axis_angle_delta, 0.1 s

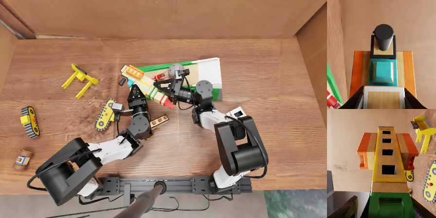R 364 -9 202, 27 96 1, 0 1 -100, 44. L 360 75 197, 97 22 0, 1 -1 100, 31. Camera 53 -33 850, 33 0 -95, -1 -100 0

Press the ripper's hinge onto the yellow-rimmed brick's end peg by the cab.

right position: 0.1 -0.3 -0.3; rotation: 0.05 0.99 -0.14 1.1; gripper: 4.5
left position: 0.0 0.3 0.1; rotation: -0.08 -0.04 1.00 1.3; gripper: 0.0
